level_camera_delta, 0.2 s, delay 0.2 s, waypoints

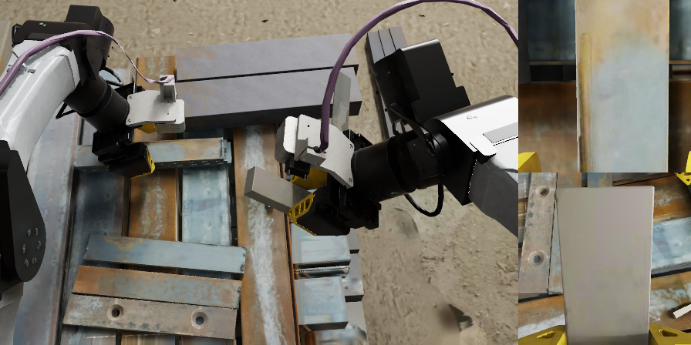R 45 550 285, -73 68 7, 10 2 99, 32. L -171 706 456, 38 92 3, 8 0 -100, 65. Camera 735, 0 86 50, 100 0 0

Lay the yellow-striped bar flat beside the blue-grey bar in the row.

R500500500501500500468 L501494499500500500437
